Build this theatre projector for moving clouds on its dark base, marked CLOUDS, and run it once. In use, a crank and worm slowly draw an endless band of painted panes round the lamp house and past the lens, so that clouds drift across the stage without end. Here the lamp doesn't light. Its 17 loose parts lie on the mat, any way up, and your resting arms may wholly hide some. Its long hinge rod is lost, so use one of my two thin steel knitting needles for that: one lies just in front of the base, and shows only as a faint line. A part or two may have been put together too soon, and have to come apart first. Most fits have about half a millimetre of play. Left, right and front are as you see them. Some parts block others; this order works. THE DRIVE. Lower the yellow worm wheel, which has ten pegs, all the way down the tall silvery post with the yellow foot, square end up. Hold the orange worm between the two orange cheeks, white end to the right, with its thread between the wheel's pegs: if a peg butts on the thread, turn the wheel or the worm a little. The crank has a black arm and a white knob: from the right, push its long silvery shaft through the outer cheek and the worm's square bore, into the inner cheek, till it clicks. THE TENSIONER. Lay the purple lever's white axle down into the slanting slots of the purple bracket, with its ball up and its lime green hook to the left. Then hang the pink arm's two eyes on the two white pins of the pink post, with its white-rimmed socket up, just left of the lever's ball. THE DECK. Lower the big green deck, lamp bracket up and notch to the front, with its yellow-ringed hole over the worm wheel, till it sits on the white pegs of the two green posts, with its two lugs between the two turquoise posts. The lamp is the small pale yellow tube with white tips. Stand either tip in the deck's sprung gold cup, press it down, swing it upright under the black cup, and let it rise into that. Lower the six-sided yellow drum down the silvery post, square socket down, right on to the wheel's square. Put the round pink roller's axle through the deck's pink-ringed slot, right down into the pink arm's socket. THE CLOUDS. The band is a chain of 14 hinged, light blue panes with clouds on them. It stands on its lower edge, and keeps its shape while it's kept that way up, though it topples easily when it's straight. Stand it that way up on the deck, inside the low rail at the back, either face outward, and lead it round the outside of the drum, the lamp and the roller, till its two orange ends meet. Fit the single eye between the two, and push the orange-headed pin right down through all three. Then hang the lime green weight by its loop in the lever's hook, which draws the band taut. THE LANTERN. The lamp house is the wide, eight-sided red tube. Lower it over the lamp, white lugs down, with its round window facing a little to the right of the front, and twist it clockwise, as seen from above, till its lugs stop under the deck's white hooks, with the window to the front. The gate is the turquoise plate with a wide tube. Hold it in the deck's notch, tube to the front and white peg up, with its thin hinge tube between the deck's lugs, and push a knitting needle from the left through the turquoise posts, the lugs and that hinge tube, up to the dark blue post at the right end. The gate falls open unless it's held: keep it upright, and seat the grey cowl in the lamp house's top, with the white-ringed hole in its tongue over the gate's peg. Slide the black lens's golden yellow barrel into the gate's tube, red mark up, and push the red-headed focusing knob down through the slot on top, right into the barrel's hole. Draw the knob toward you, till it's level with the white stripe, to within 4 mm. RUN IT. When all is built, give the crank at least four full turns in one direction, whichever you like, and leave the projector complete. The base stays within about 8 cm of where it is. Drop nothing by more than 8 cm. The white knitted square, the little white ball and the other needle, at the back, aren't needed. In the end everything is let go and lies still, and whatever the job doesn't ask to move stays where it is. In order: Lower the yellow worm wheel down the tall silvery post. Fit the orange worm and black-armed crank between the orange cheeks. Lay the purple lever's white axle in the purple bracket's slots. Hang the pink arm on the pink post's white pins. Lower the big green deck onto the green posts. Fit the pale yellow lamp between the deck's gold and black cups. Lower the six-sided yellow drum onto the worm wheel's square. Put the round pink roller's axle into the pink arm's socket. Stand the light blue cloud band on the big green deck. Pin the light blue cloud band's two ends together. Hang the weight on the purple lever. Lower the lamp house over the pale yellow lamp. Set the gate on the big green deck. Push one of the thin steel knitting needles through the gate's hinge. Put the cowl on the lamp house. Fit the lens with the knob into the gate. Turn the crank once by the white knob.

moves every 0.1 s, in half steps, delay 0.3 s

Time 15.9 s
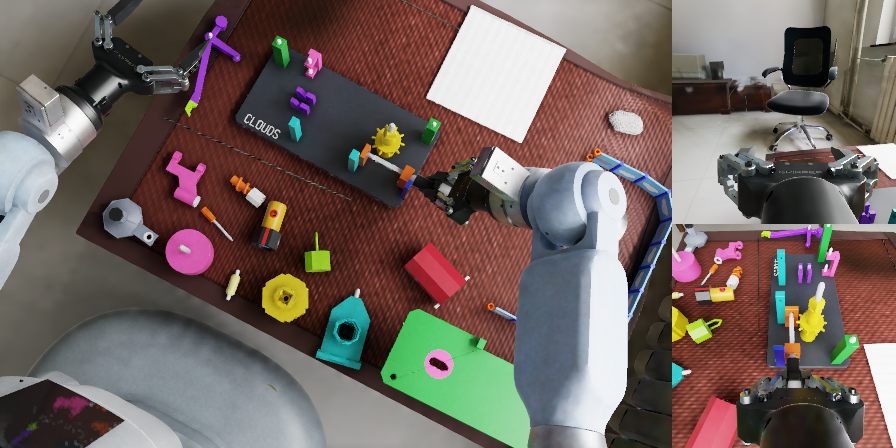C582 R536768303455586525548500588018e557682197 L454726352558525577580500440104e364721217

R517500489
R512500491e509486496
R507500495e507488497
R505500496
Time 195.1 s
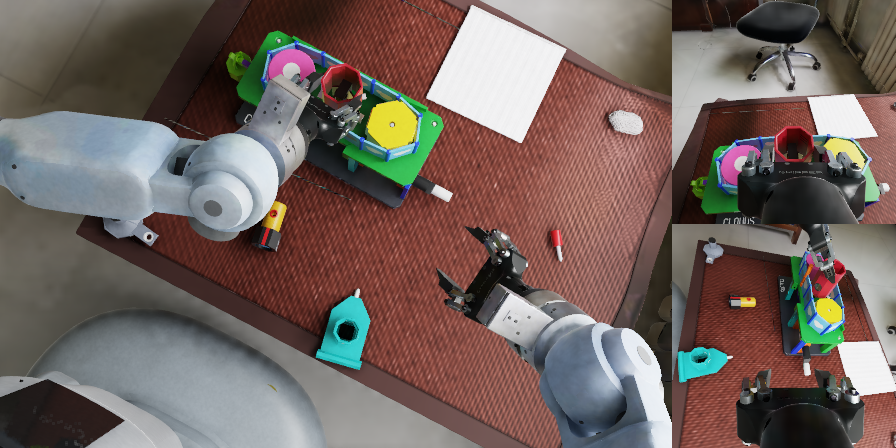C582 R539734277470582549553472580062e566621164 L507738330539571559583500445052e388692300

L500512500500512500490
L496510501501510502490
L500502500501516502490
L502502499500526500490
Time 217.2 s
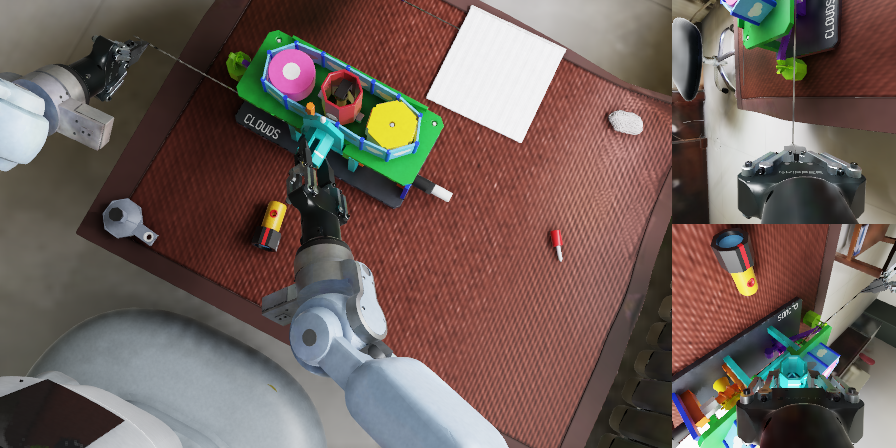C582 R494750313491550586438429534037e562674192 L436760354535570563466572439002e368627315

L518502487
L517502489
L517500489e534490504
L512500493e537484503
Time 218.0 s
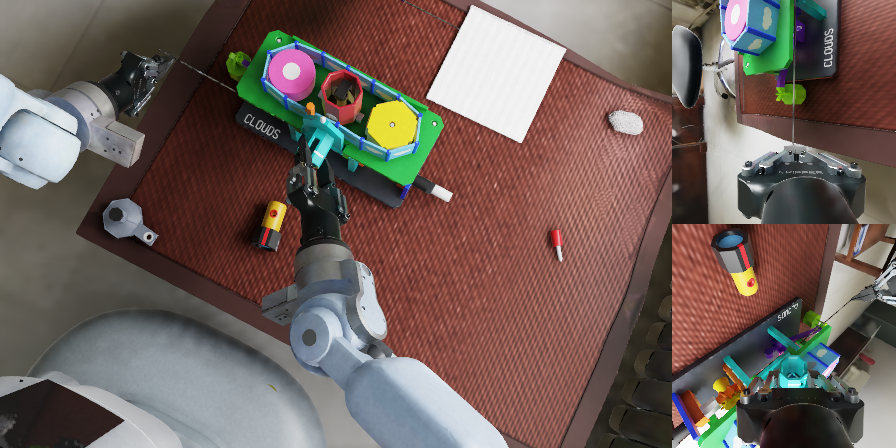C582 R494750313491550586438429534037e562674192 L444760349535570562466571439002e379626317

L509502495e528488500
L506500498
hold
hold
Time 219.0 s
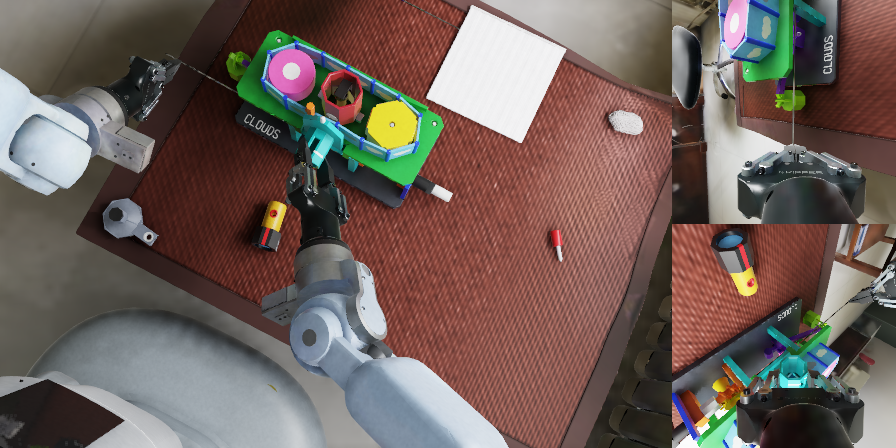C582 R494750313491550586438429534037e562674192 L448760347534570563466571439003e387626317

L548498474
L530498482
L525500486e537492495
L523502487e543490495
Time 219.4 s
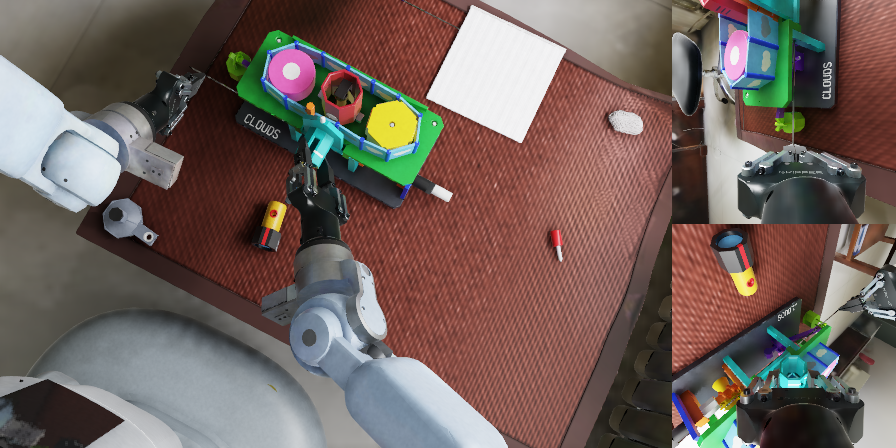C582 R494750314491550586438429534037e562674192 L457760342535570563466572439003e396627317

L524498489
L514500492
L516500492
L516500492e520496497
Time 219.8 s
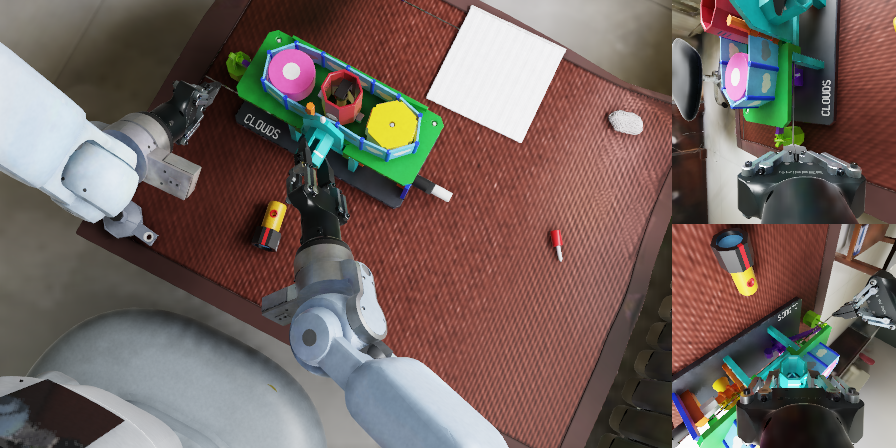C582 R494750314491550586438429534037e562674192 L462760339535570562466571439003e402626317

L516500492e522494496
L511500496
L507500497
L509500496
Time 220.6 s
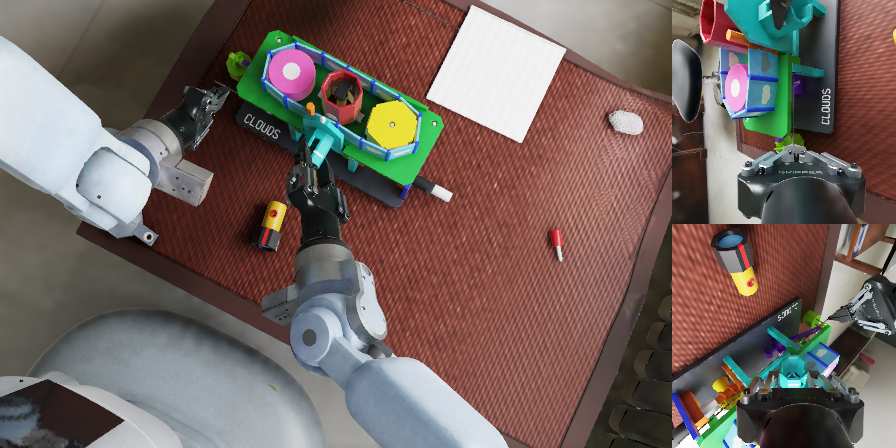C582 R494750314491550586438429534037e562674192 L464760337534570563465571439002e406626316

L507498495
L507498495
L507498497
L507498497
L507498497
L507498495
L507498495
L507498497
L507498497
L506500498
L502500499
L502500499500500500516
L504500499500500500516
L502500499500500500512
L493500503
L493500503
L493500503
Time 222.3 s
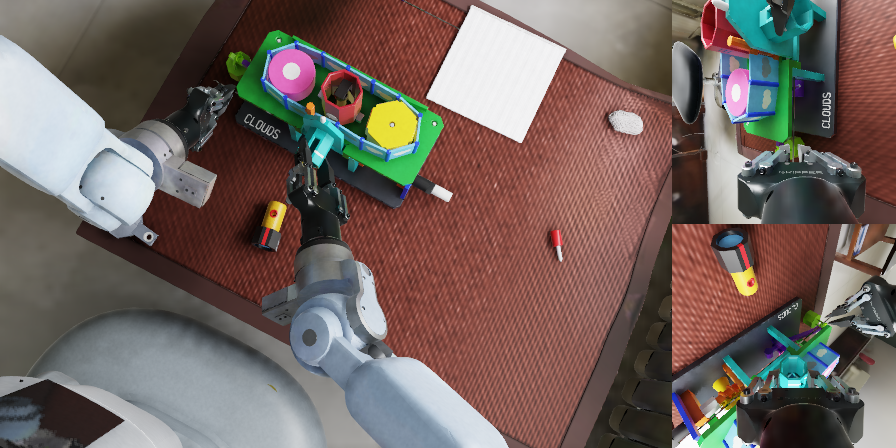C582 R494750314491550586438429534037e562674192 L466760337535570562466572439017e407627316

L494502502
L487478488
L481452473
L455468444485502510508
L432496421469504520508
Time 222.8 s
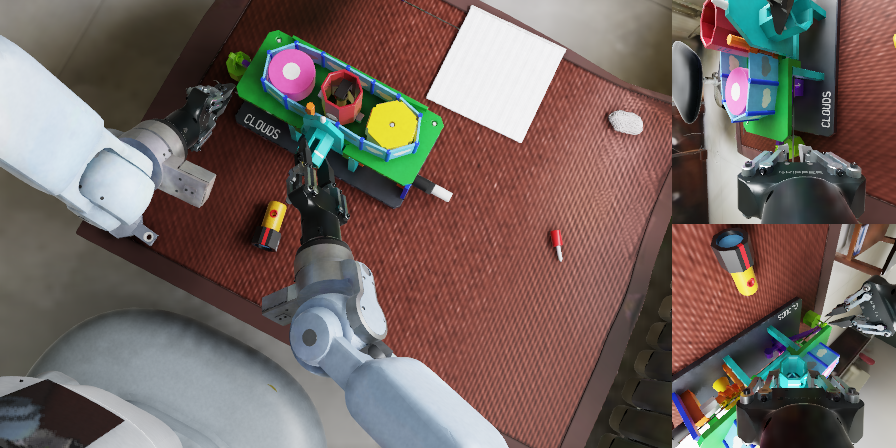C582 R494750314491550586438429534037e562674192 L465759336534570563466571439017e405624316

L417510416464506524514e485424482
L415514415462506525510e492432479
L413518415460506526513
L413518417460506526509
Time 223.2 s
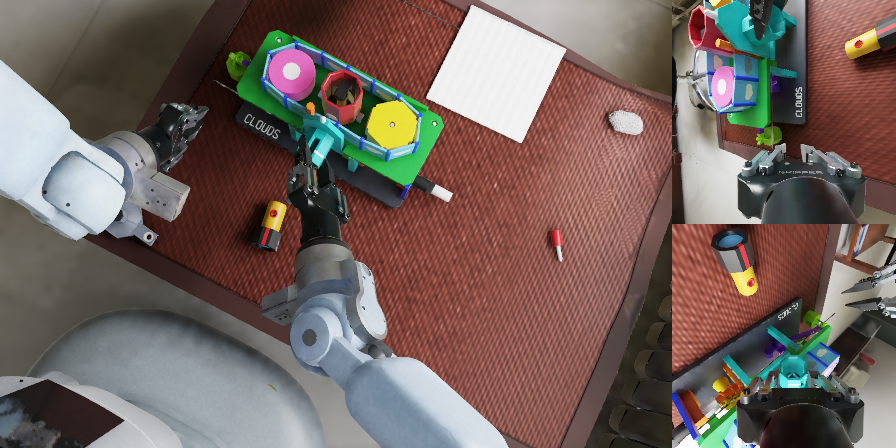C582 R494750314491550586438429534037e562674192 L452757321527584547457554428027e401613314

L411518418462506525508
L413520417462506523500
L430516434468504518500
L450512457478502515500e486506503
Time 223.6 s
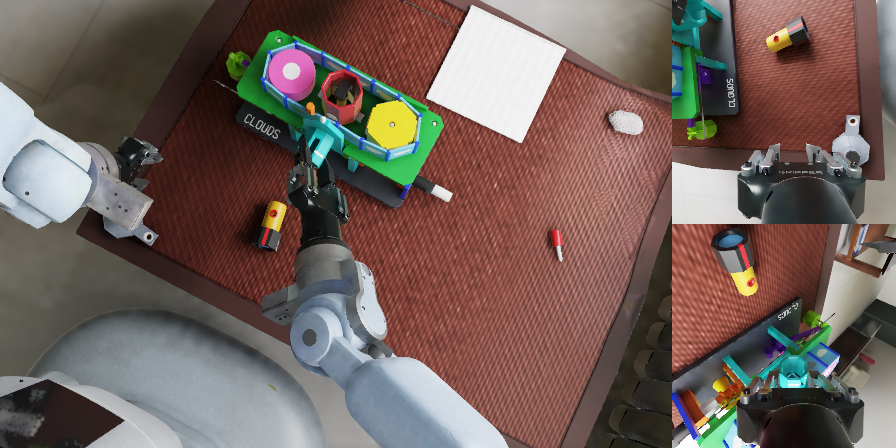C582 R494750314491550586438429534037e562674192 L431762299509599514444517419041e399604311

L476506481490502508500e487506505
L495502498
hold
hold
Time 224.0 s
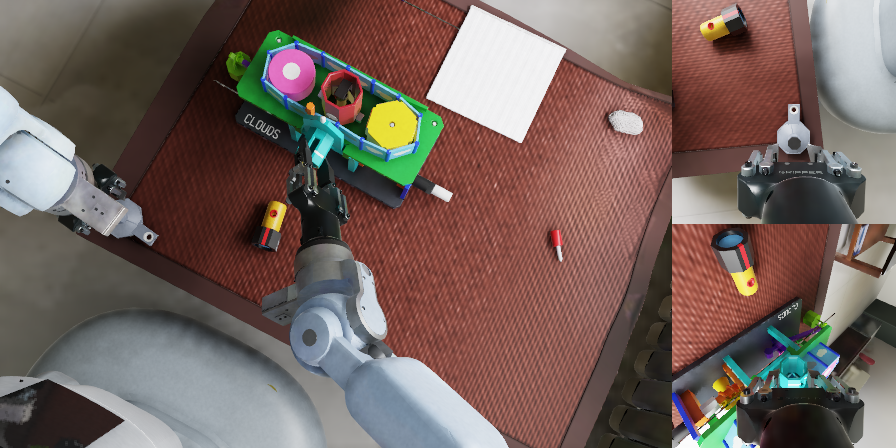C582 R494750314491550586438429534037e562674192 L422764291500600501442500418042e398604311

L504520499
L504538499499500498500
L501538497
L500530500
L503522501
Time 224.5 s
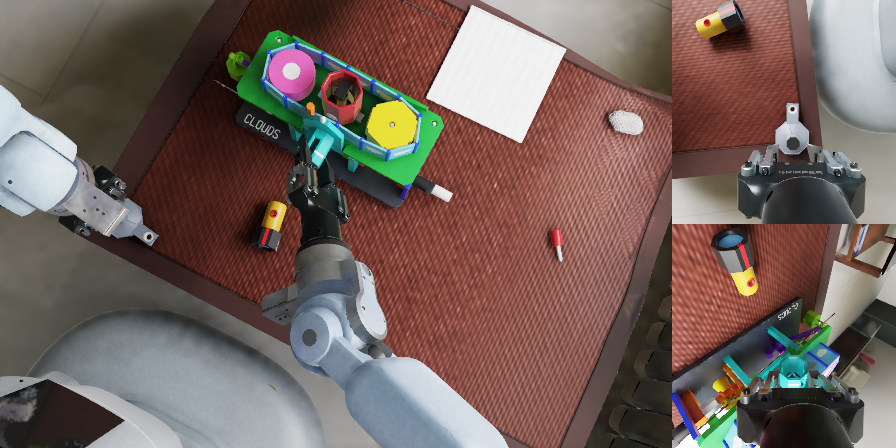C582 R494750314491550586438429534037e562674192 L422767291500600501442501418042e398606312

L503516501
L504508500499500498460e493512505
L504504499500500500460e491506504
L502502499500500500470
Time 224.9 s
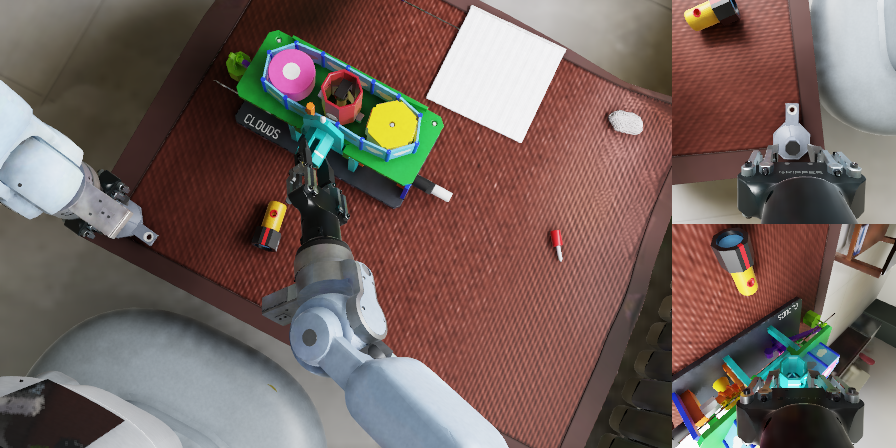C582 R494750314491550586438429534037e562674192 L422772291500600500442500418042e399611313

L502500499500500500481
L502500499500500500481
L502500499500500500481
L502482499
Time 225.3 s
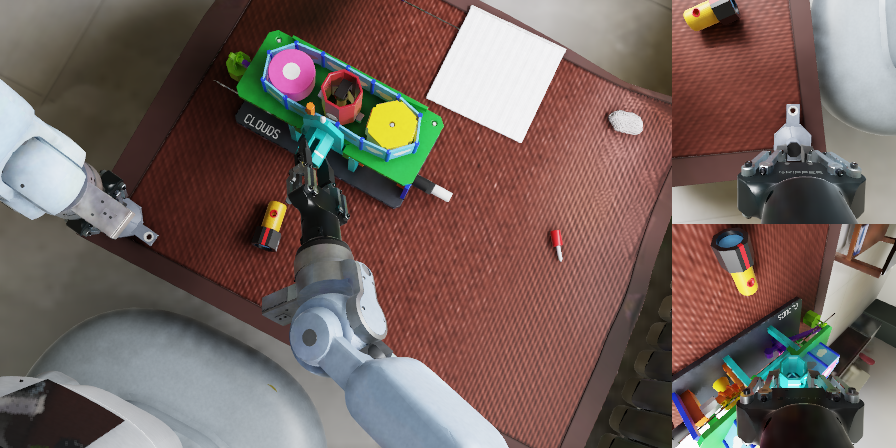C582 R494750314491550586438429534037e562674192 L422772291500600500442501418020e398612314

L502462499
L501448502
L499446503
L496468501
L496490501
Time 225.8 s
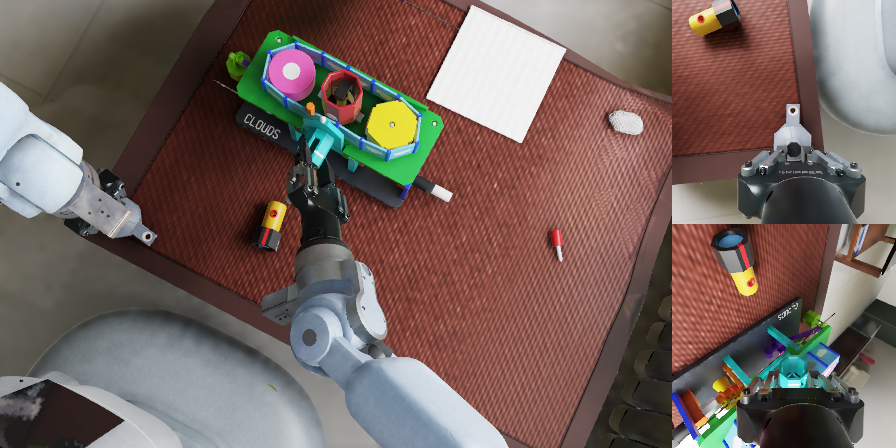C582 R494750314491550586438429534037e562674192 L423767291501600500442500419020e397608312

L494498500
L496500501
L496500501
L496498501
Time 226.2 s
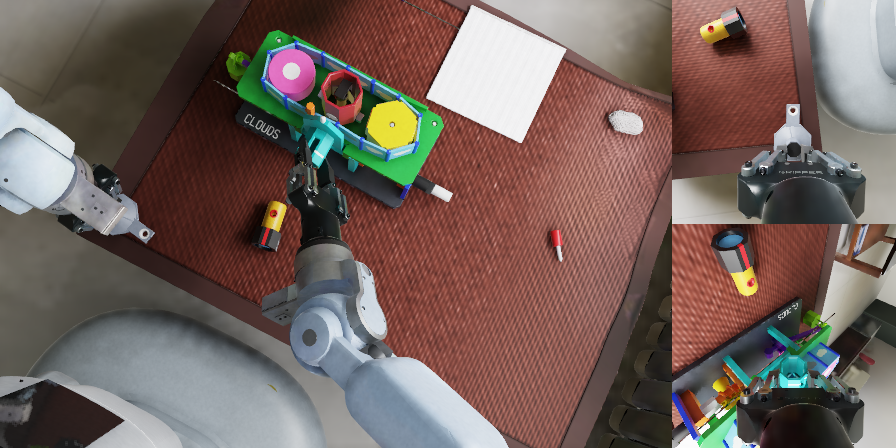C582 R494750314491550586438429534037e562674192 L423763291501600500442501419020e395602310

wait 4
L513450506498506494490
L528402511496512489490
L556386530495522481490
L568394534493532475490
L583410550492540473490e444458465
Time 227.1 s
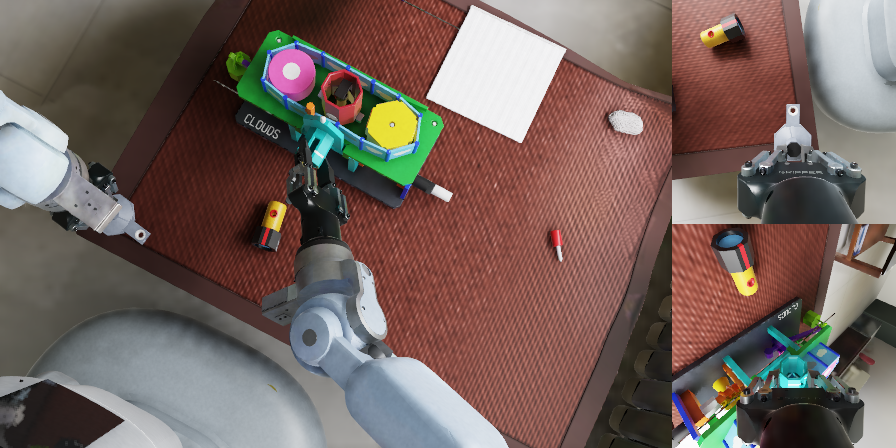C582 R494750314491550586438429534037e562674192 L427750292506600496436501423020e390594305

L593422555492544473490e460486485
L608436560495550476490
L612444560498556477490
L619458560502560482490
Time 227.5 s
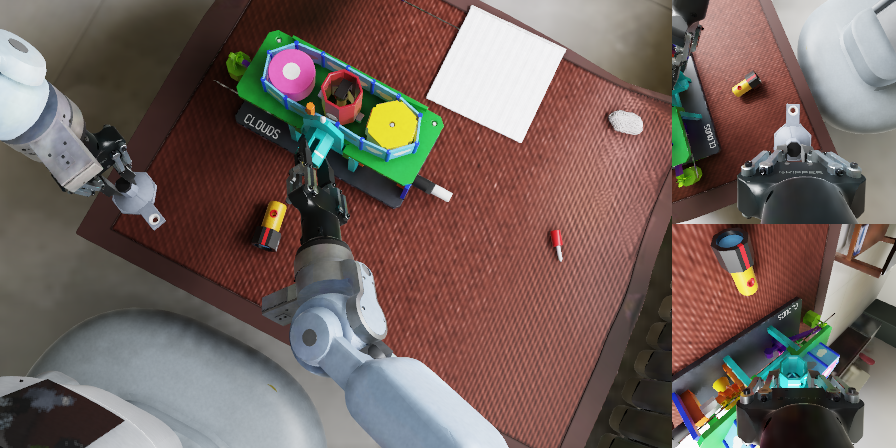C582 R494750314491550586438429534037e562674192 L443733299520597484416508446020e384584299

L617468561504562488490
L622474559511562494490e574548532
L624480562516558496490e571558531
L631484553519556499490
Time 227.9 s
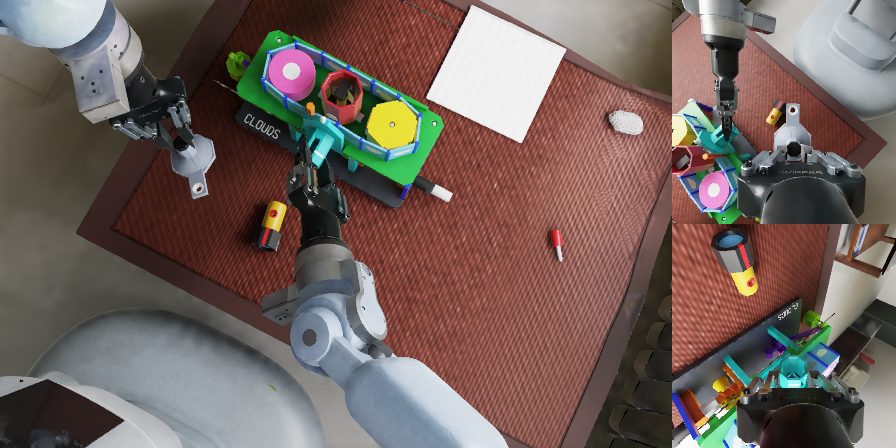C582 R494750314491550586438429534037e562674192 L464725310519595475402517489020e393589302

L627490555524554502490
L627498553530550506490e600564505
L624506556534544511490e597578502
L601516530524530506490
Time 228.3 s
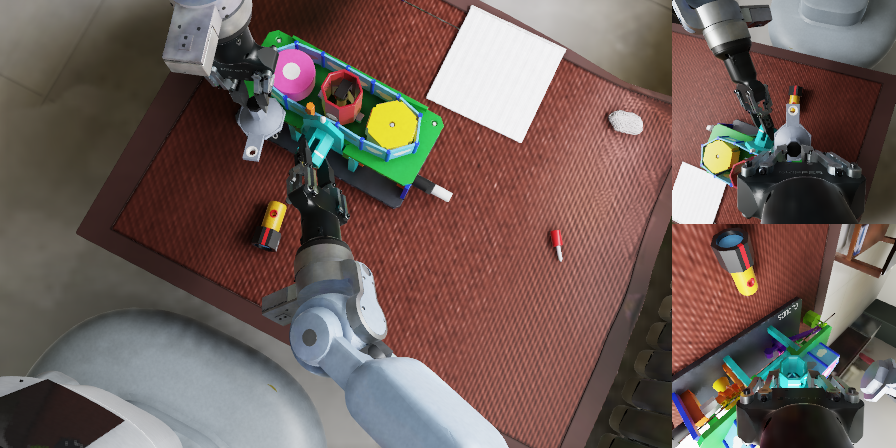C582 R494750314491550586438429534037e562674192 L485722320509598481405514527020e410598305

L572524516516518503490
L528516513508506504490e521538505
L513506500e502524510
L509500496
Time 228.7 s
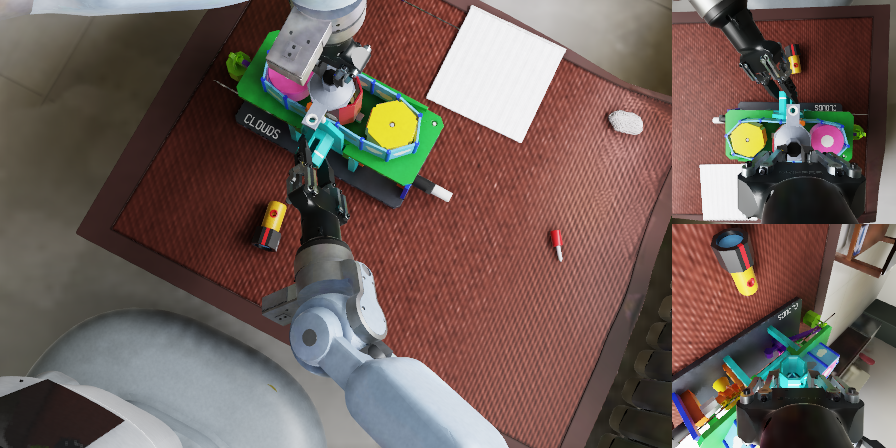C582 R494750314491550586438429534037e562674192 L504726329500600501414499551020e426608304

L504498499
hold
hold
hold
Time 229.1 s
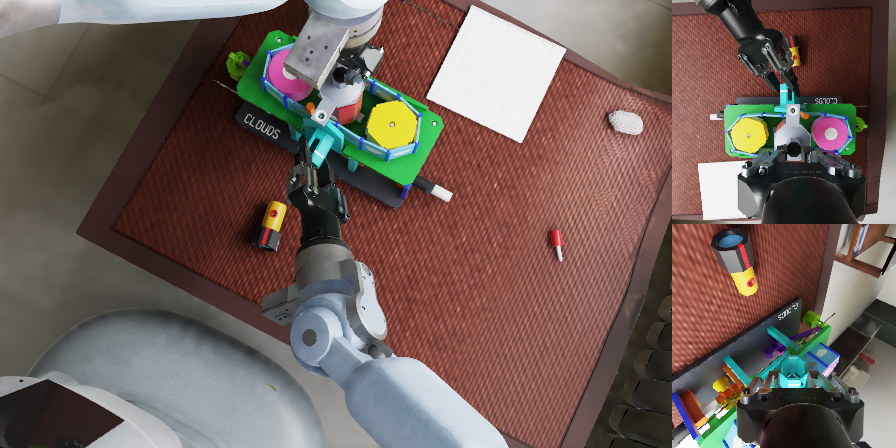C582 R494750314491550586438429534037e562674192 L505726329500600501414499551020e427612305

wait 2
L502500499
L503500501497500499490
L503506501e484532519
L500512500e481542524
L504516492
L504516494
L502510499e488534513
L502510499e485542516
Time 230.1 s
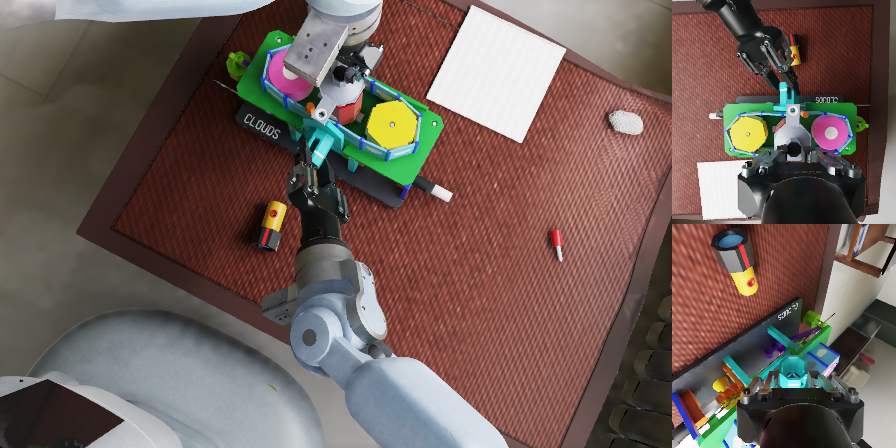C582 R494750314491550586438429534037e562674192 L505728329500600500414500551020e425617308

L501514497
L501510497
L502506499
L502506499e489532511
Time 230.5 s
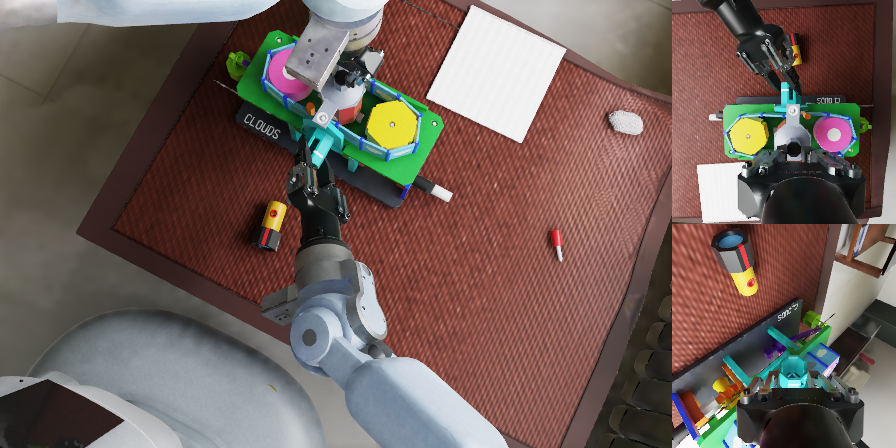C582 R494750313491550586438429534037e562674192 L505730329500600500414500551020e423622310

L500506500e489532511
L501506497
L499504498
L499504498
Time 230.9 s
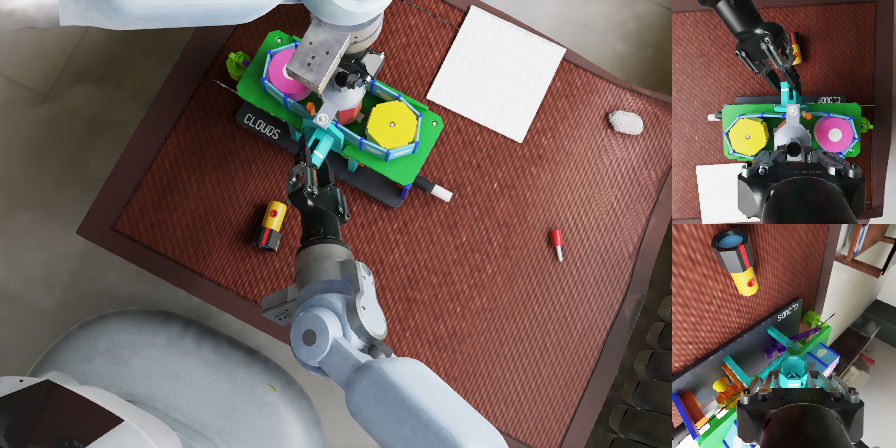C582 R494750313491550586438429534037e562674192 L505730329500600500414500551020e422625311

L499504498
L500504500
L499504498
L499504498
L499504498
L500504500
L500504500
L499504498
L499504498
R500500500500500500516 L499504498500500500516
R500500500500500500516 L499504498500500500516
R500500500500500500514 L499504498500500500513
R500500500500500500505
hold
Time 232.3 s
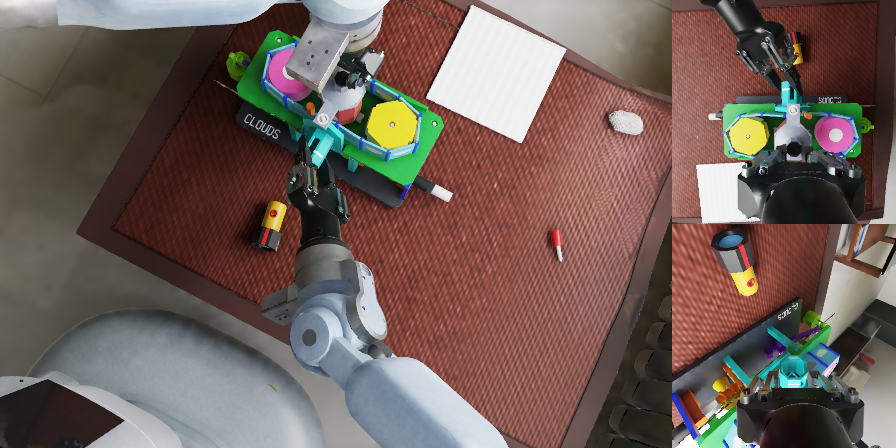C582 R494750313491550586438429534047e562674192 L505731329500600500414500551031e422626311

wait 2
R502486476 L500470500
R506472453 L500440500
R545478449498478490495 L482472464503496501505
R581488459497458482495e524422405 L463522424503494501500
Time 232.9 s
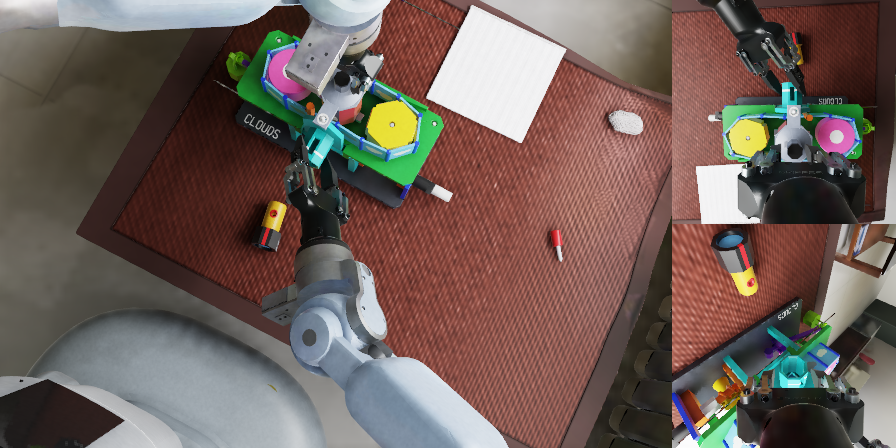C582 R494749312491549586438429534052e563671188 L505730328500600500414500551034e421625311

R629498475495454474493e518422416 L447560394501496504507e461524517
R633504480489450472500 L445564394502496506505e468534516
R644504486485454471495 L447570387500494504508
R644506484482456470500 L447570394503494501506
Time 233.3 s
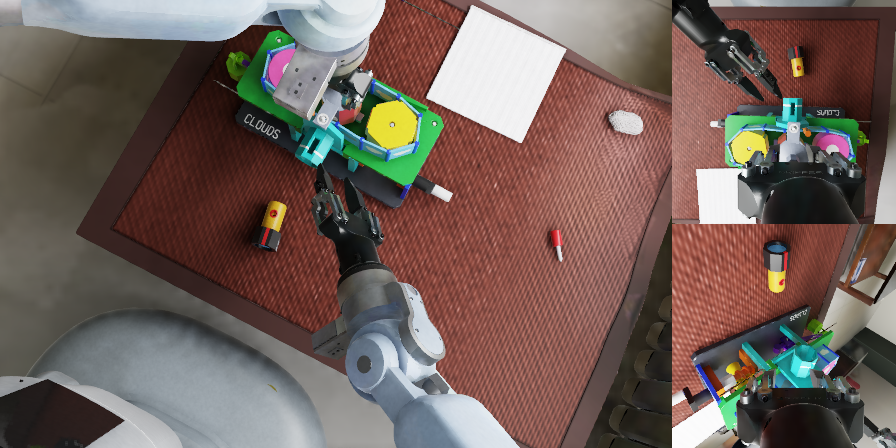C582 R509747300470556577422439513046e567659176 L497732316499600504411497545041e416624313

R644508484478460470495 L442576402503494501509
R643512483472464470500 L440580403503494503507
R637514485469468469500 L443586410506492500510e491570505
R637516485467474468500 L444592414507492495507e489586504
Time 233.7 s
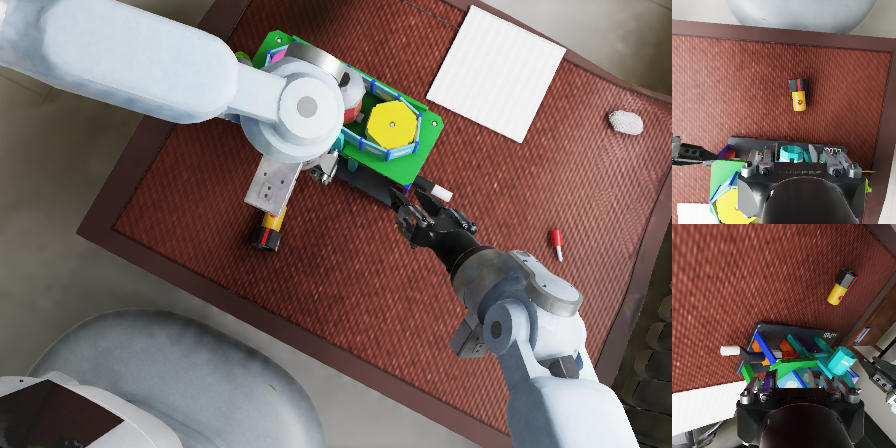C582 R532749295460571558411455494041e568651175 L489744299498600506408496539049e412631315

R635522484465482468500 L455592436504492492505
R633526484464488467500 L466586466504492488500
R629536479466496466500 L478550487502494493500e477548502
R626544478468502465500 L485518489e485530499
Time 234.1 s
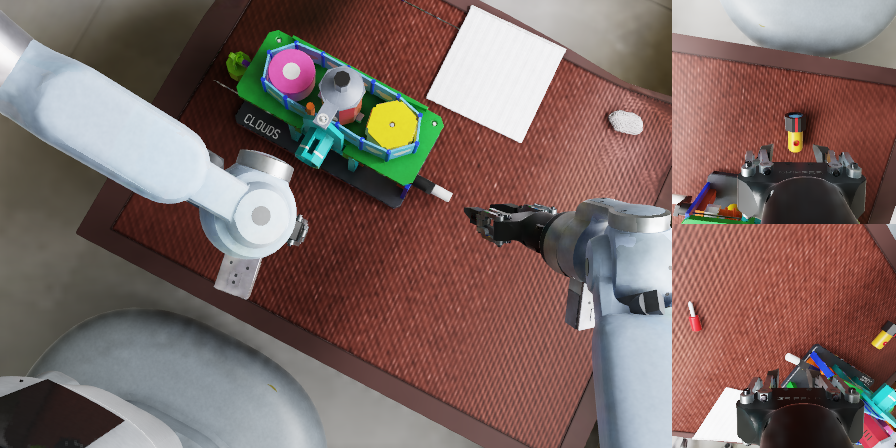C582 R558754290468591528406473482039e569645190 L479762284502599513406498533059e410642316

R607566477472504470500 L504498494
R587582480478506474500 L504498499
R547558482489506487500
R517520489496502495500e493502515
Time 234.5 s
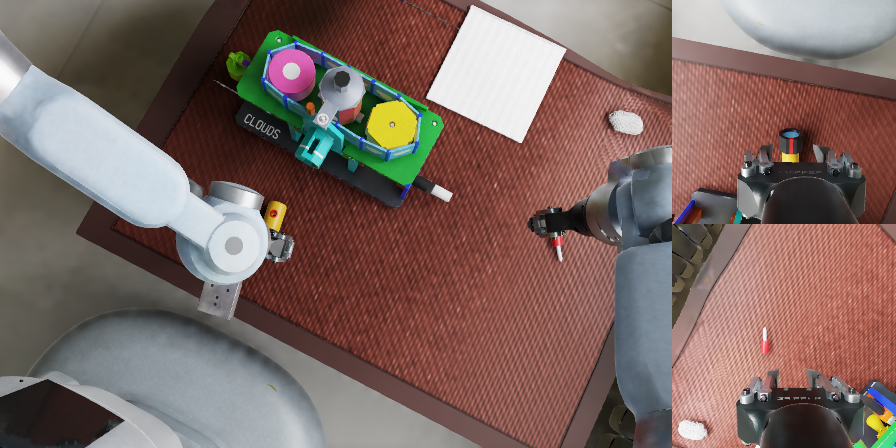C582 R583766287492600504401493485039e566641209 L476769283505599514405500530059e408649316

R508498499e498490507
R503498501
hold
hold
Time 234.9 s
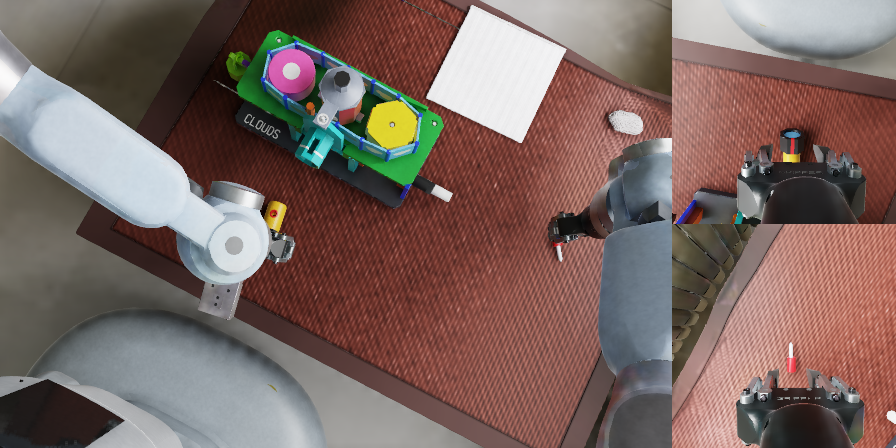C582 R587771284496600501401496487039e563643216 L477769283505599513405500530059e408649316

hold
R498518501498500501500 L501520502
R498538501496500501500 L501538504
R497542497 L498540501
R502532495e485508529 L498532501e496534495
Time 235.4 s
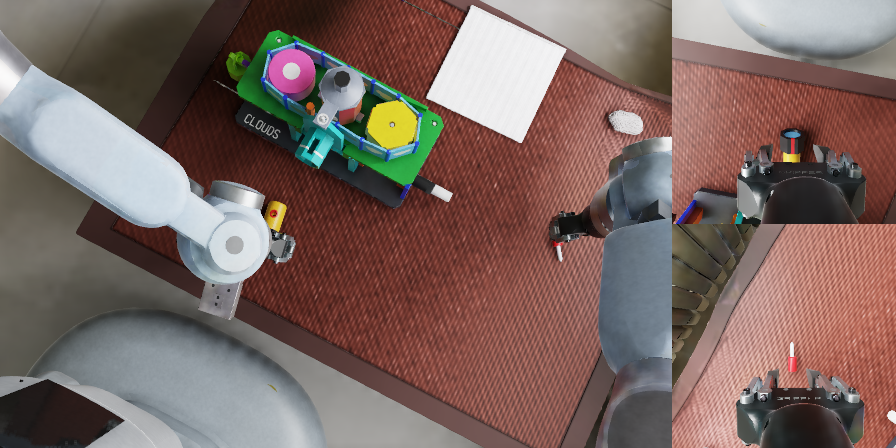C582 R586773285496600500401496487039e562644218 L477771284505599514405501530059e408651315

R503522497e486498526 L500524500e492532496
R509514496 L499518498
R508504499500500500461 L500508500500498500460
R503502497500500500461 L501502502500498500460
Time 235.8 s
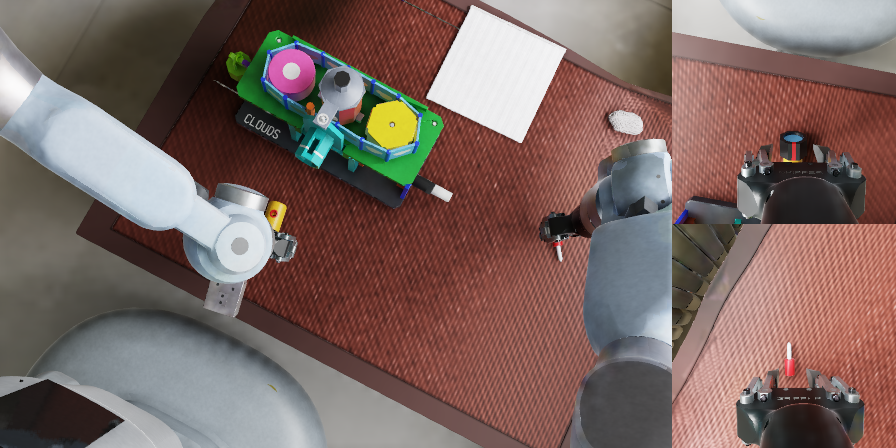C582 R586779285495600499401495487039e560647222 L477777284504599513405500530059e408655315

R503502497498500501474 L502500499500500500460
R501502497498500501488 L502500499500500500463
R501502497499500498488 L502500499500500500463
R500502496499500498488 L502500499500500500463
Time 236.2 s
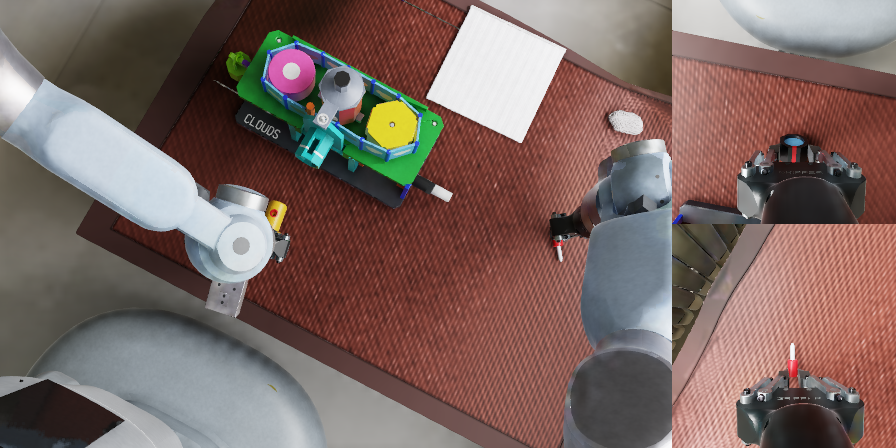C582 R586779285494600499401494487013e560647223 L477777284504599514404500529038e408657314

R499482496 L501480497
R499462498 L501460497
R501448504 L504448500e481484507
R500446506e500444504 L503446503e477486507
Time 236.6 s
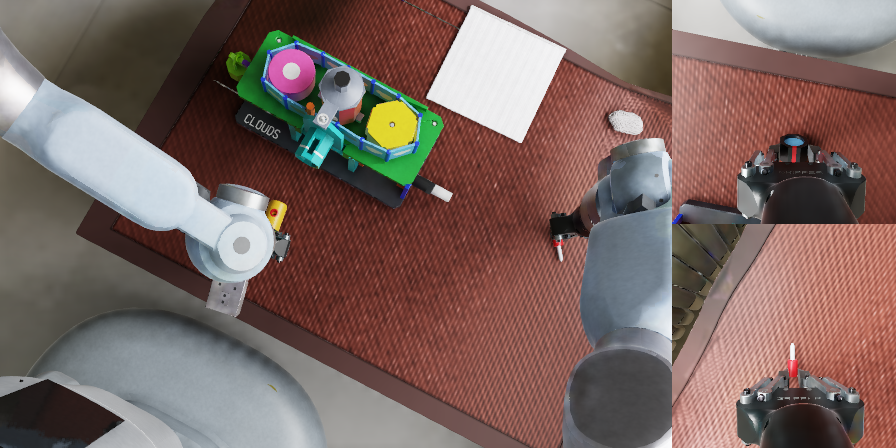C582 R586777284495600498401495487013e560644223 L476775283504599513404500529038e407656315

R499468503e495460510 L502468499
R504488500 L504488500
hold
hold
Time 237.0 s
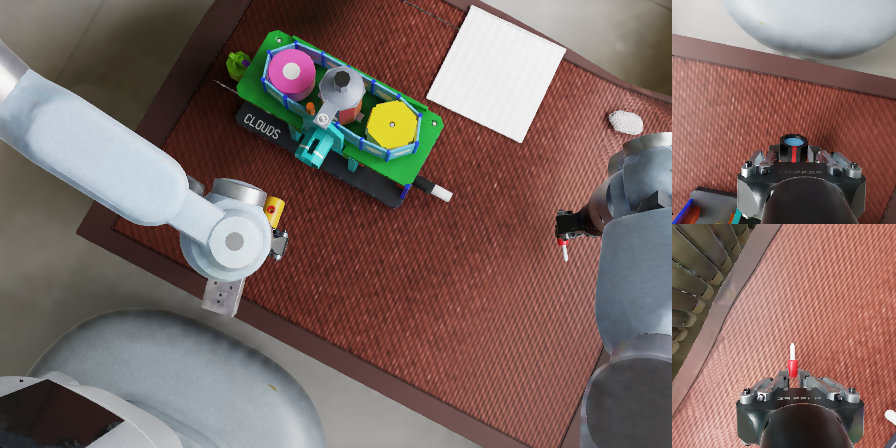C582 R586769285495600499401495487013e561639222 L477768284504599513404500529038e405654316

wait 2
R463510503515490524490 L521458526505514496490
R423520505531478548490 L543418552512528491490
R416516493535480553490 L547412557514524491490
R412504499539482552490 L536432540511520494490
